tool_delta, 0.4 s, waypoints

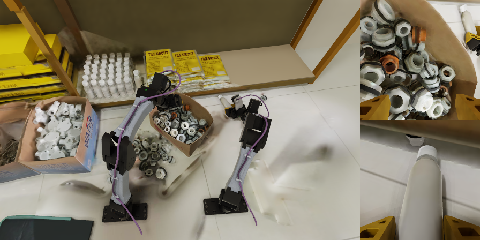R 307 945 729, -47 46 75, 85 0 53, 40. L -33 751 594, 43 81 41, 89 -46 -3, 57. Camera 968, 0 83 56, 100 0 0

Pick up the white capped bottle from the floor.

R498499500500499501501 L508528438473509464501
